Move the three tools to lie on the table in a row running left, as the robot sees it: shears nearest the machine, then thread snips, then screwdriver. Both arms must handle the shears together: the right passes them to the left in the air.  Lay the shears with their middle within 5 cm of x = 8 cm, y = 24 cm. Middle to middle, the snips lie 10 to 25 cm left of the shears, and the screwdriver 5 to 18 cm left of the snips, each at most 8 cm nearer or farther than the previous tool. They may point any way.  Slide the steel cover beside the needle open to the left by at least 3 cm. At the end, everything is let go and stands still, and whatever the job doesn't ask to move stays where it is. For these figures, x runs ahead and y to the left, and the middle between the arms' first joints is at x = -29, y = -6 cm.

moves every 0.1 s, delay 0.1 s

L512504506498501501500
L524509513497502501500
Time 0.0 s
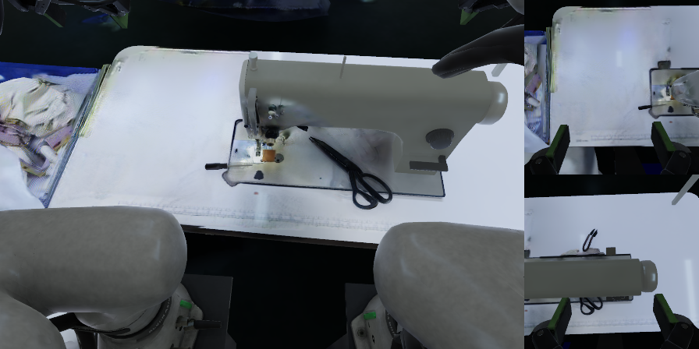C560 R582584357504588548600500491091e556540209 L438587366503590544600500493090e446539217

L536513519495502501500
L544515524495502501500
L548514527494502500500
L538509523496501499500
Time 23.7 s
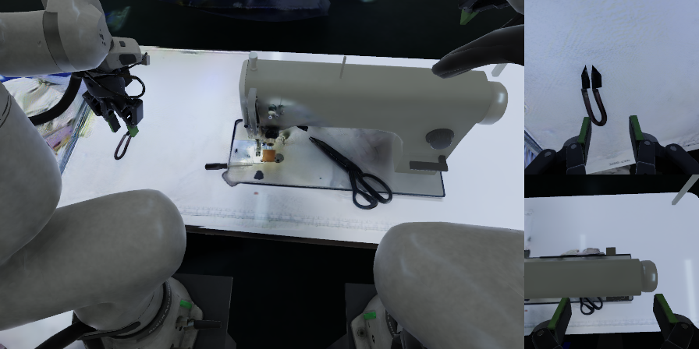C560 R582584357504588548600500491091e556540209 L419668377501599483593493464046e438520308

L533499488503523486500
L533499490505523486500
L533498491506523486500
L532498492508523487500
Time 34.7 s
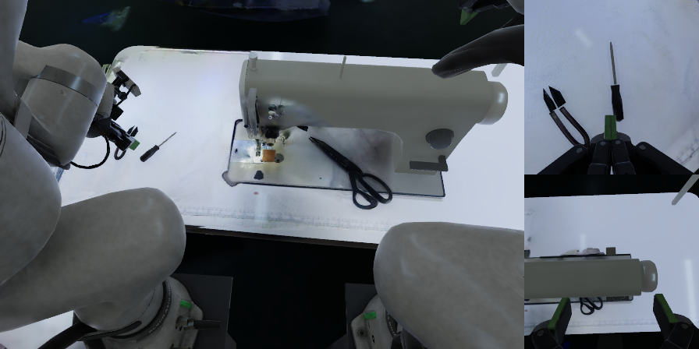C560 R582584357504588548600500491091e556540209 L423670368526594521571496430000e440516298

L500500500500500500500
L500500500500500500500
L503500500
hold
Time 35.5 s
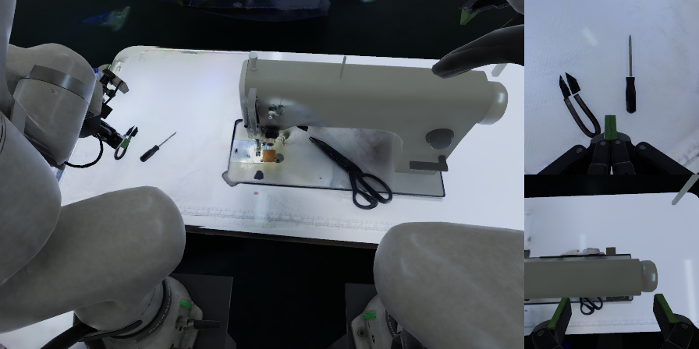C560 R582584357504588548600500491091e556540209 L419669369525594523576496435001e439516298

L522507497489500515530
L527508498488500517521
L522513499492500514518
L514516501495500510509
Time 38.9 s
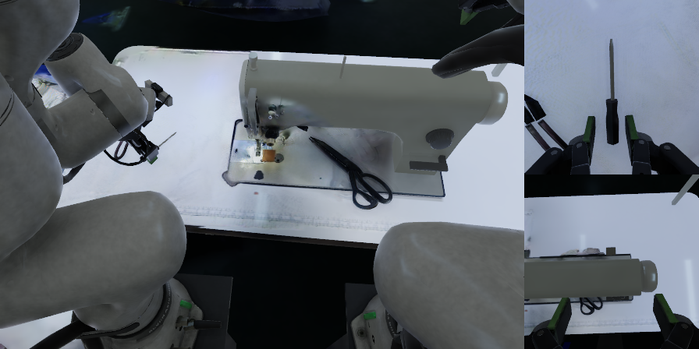C560 R582584357504588548600500491091e556540209 L428681368506599508576500435038e440520311

L500499498500500500466
L500500498500500500475
L501500498499500500484
L501500498499500500486
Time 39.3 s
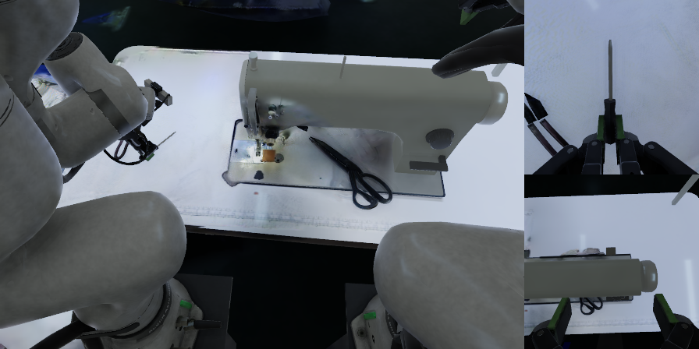C560 R582584357504588548600500491091e556540209 L428681369506599509576501435014e440520311

L501500498499500500486
L501500498499500500486
hold
hold
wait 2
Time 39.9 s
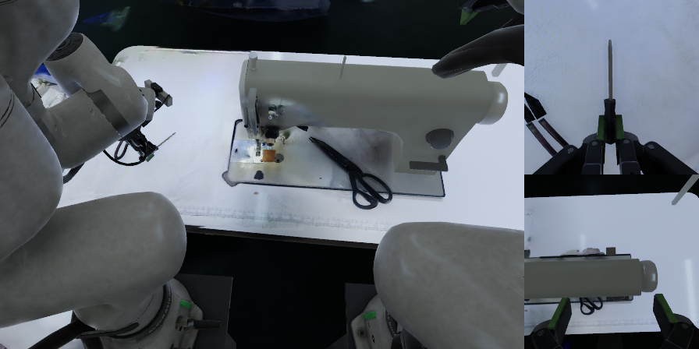C560 R582584357504588548600500491091e556540209 L428681368506599508576501435014e441520310

L501496500
L501492500
L500481500
L500472500
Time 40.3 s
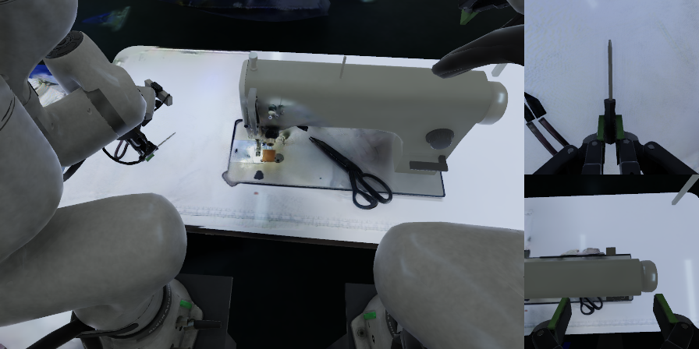C560 R582584357504588548600500491091e556540209 L428680368506600508576500435014e441520310

L501475500
L501482500
L502490499
L501496499
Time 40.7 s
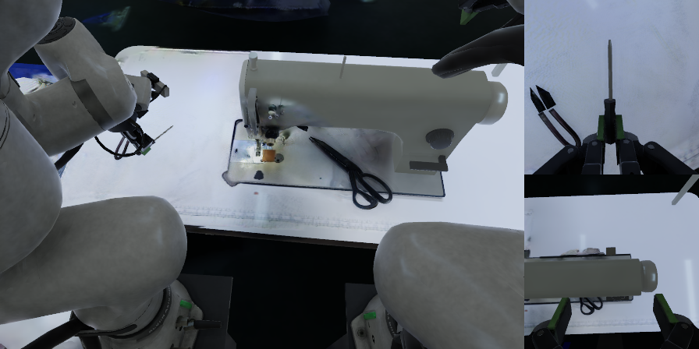C560 R582584357504588548600500491091e556540209 L428674368506600507576500435014e442517302

hold
hold
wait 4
L486500503500496500490
L472501504500491500490
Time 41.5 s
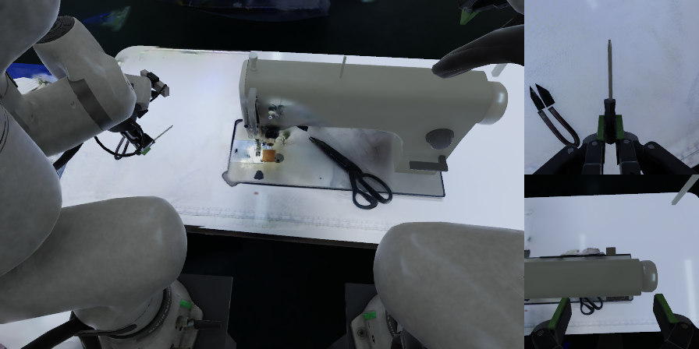C560 R582584357504588548600500491091e556540209 L428673368506600508576500435014e442516301

L459502505500487500490
L451503506500485500490
L449505506499484500490
L462507506499489500490
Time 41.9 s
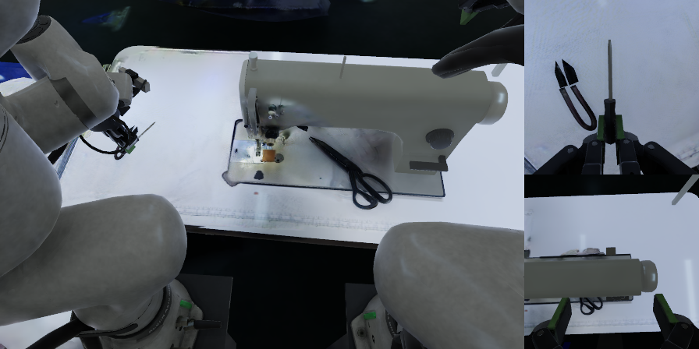C560 R582584357504588548600500491091e556540209 L419672368505599509582501443014e441517301

L462507507499488500490
L460506508499487500490
L456504508499486500490
L462505507499489500490
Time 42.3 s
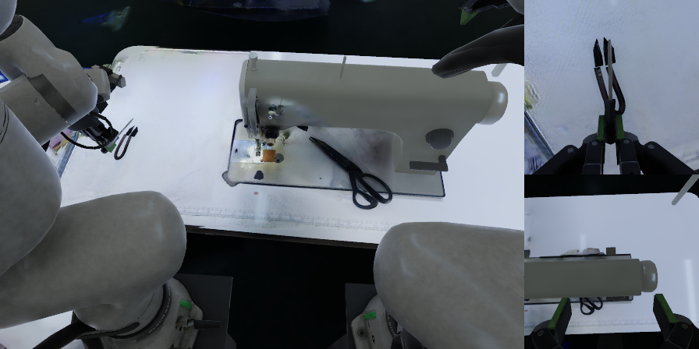C560 R582584357504588548600500491091e556540209 L408672369504599510589501455014e438517302

L467511506499490500490
L472516506499491500490
L475519505499492499490
L477519506499492499490
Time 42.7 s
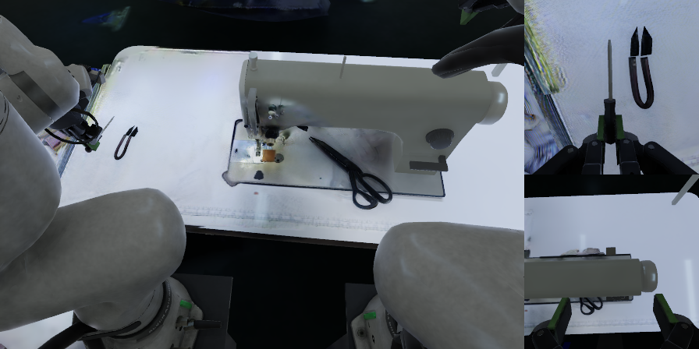C560 R582584357504588548600500491091e556540209 L397672370502599510594501466014e434519305

L480518506500493499490
L486518506500495500490
L491518506500497500490
L494518506
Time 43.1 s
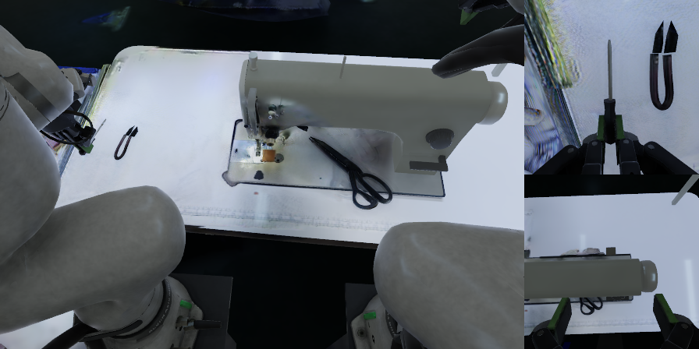C560 R582584357504588548600500491091e556540209 L393675370503600509596500471014e432521308

L494518506
L494519506
L494517506
L494514506
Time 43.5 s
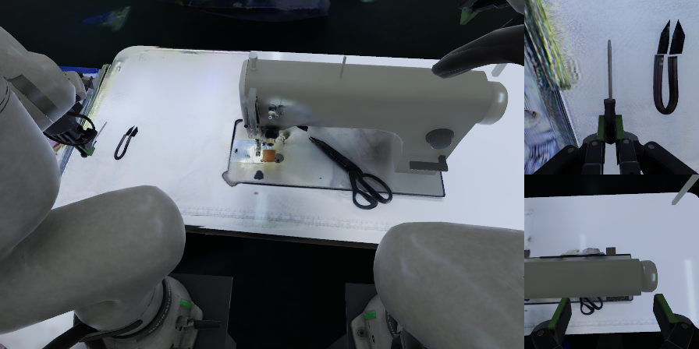C560 R582584357504588548600500491091e556540209 L393678370503600508596499473014e431522311

L494511506
L494509506
L494509505
L494509505
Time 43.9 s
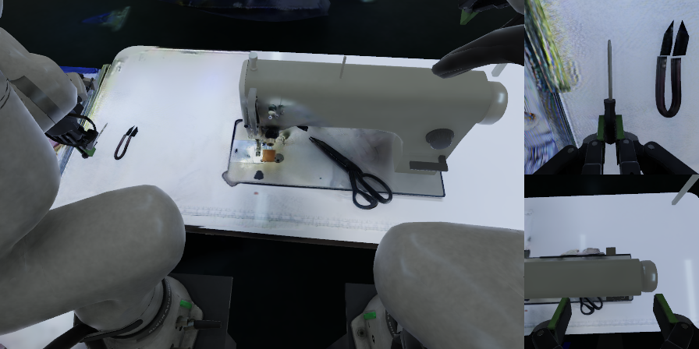C560 R582584357504588548600500491091e556540209 L393679370503600508596499473014e430523312

L495508503
L497506502
L498504502
hold
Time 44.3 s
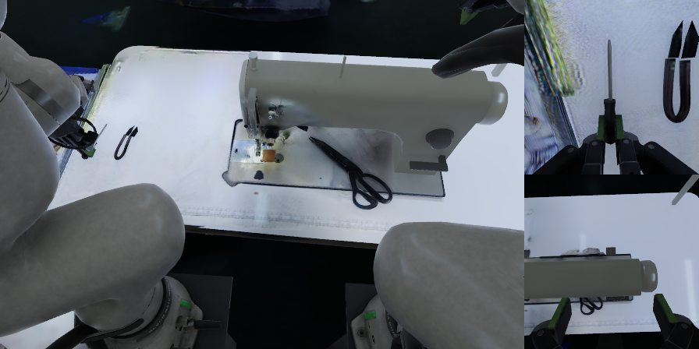C560 R582584357504588548600500491091e556540209 L391681371502600510596501473014e429524314

hold
hold
hold
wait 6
R496498504496500503500 L501500499500499500517
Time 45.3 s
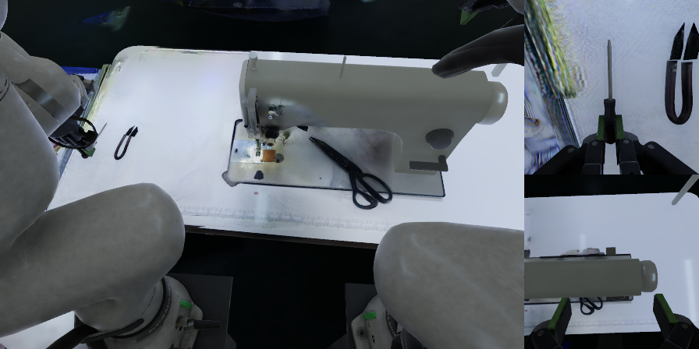C560 R582584357504588548600500491091e556540209 L391681372502599510596501472014e429524315

R491497508492501506500 L501500499500499500517
R484495515485502511500 L500489498500499500517
R478493522480502514500 L500477497500500500509
R477494527478502515500 L513469497500498498500
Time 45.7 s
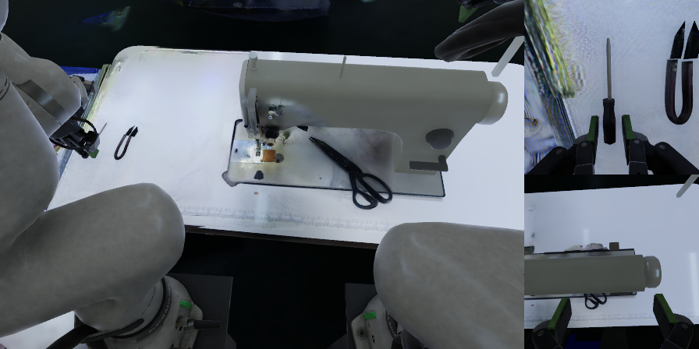C560 R580584357500591542599504490091e557536213 L391681372502600510596501473031e429524314

R479496529478503514500 L527463496499496496500
R483498528479503512500 L539463493498495494500
R486499525480504510500 L547470492497494492494
R487500523481504509500 L551479491496493492494
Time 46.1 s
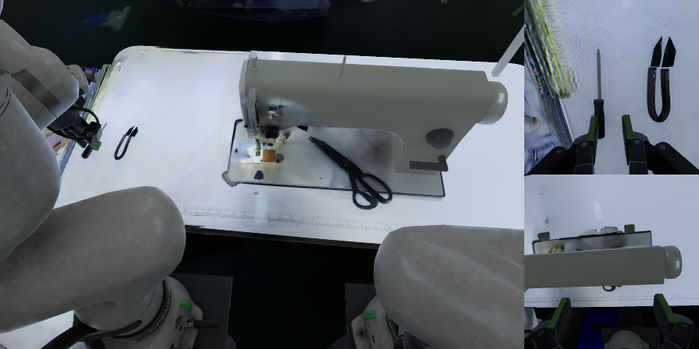C560 R575583362491596527598513487091e560525226 L395676373504599510597499475031e432521310

R487500521481504509500 L553486491496492492495
R490499517485503507500 L542490492496494493500
R491501516485504505500 L544492493496493493495
R492503514484505504500 L547493495496492492495
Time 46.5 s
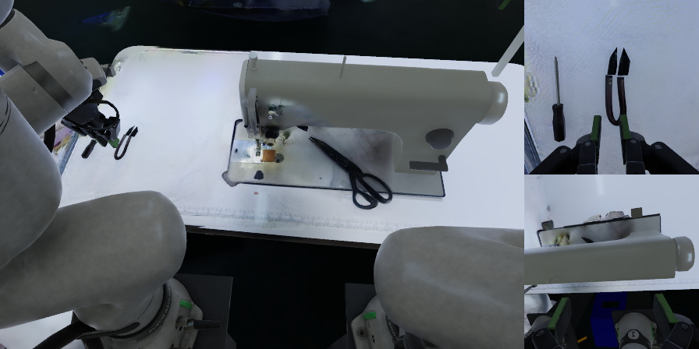C560 R572583367485598511597517481091e562518241 L408673372510599507598492479025e436519305

R491504513483506503500 L553493496496492491495
R492503513486505502500 L544492496497493493500
R493505510486505500495 L544491496497493493495
R493507507485505498495 L546490496496492492500
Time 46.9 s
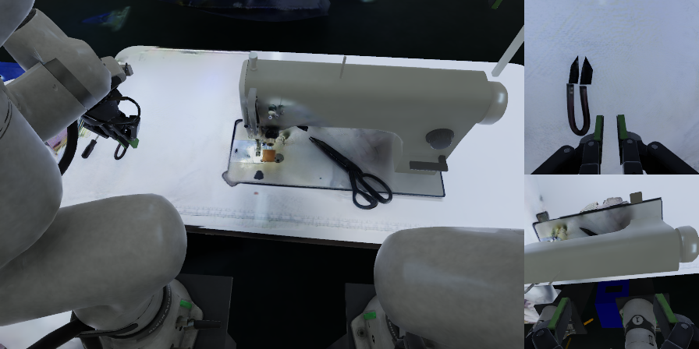C560 R571585369483598496595515475091e563515253 L421674372516599505598484485018e439518306

R493508504484506495495 L552490497496491491500
R494506504487505495500 L542490497497493493500
R496507500487504492495 L543489497496493493496
R497508496487505490495 L546489496495492492500
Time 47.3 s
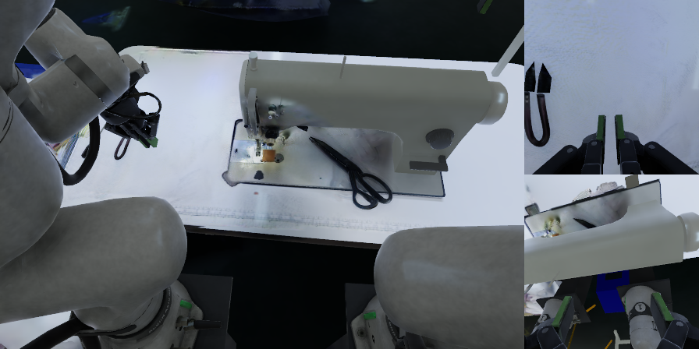C560 R569587369484598486595511469086e563513261 L432674372522598503597478491014e441518306

R497510492487505487500 L551488496495492492500
R497508494490504489500 L542488497496493493500
R496508491491504488495 L543487498496493493494
R495509487491505487495 L545487498495492493494
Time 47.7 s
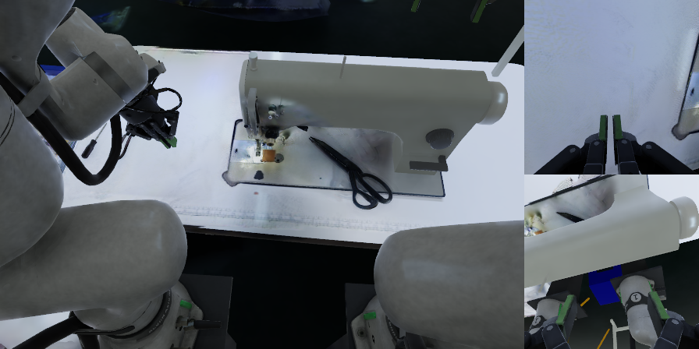C560 R568591367493596474594497465081e562513266 L446674372528596501596472498009e444518306

R493511483491506485500 L550486499495492492500
R494510486493505487500 L542486500496493493500
R492513482494505486496 L543487501496493493495
R491515478494506485500 L545487501495493492495
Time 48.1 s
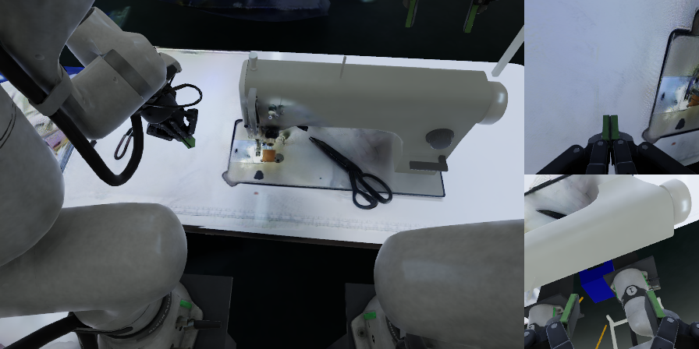C560 R566593363502595468591485462076e561513267 L456673371533594499594467504004e446518306

R489517473494506484500 L551487502494492492500
R491513477496505487500 L541489502495494493500
R490515474498505486495 L541497502495494494500
R489516470499506484495 L542505501495495494500
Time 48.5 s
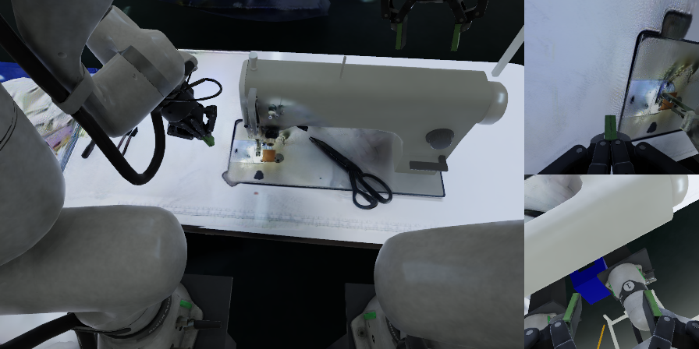C560 R563598357513591462586471458071e560513267 L470672371539592497591461511000e449518306

R486519464500507482495 L547511501495494494500
R489515471501505486500 L536509502496496496500
R489518470503505485500 L522506504497497498500
R489521469505506484500 L509501506
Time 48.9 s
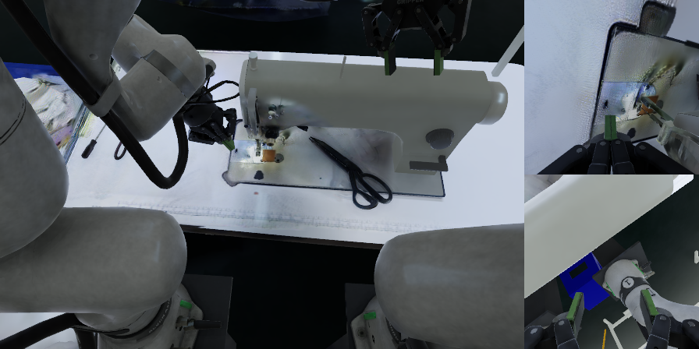C560 R558603349523588459578458454066e558513264 L481675370544589495589457515000e451520310

R486526468506507483500 L503498506
R484531468508507483491 L502496506
R484534469511507483491 L502495505
R486536470512507484493 L502496504
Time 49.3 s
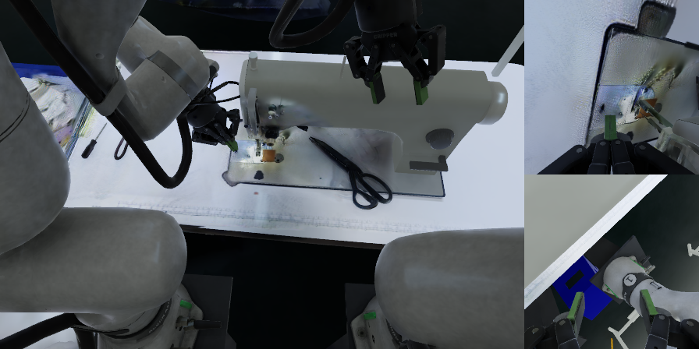C560 R553609340533585458567448448061e557514259 L482676371545589495589456516000e451521312

R487538472514507485496 L501497502
R488540474515507486500 L500498500
R489540476516507487500 L499498500
R490543479517508488500 L499498499
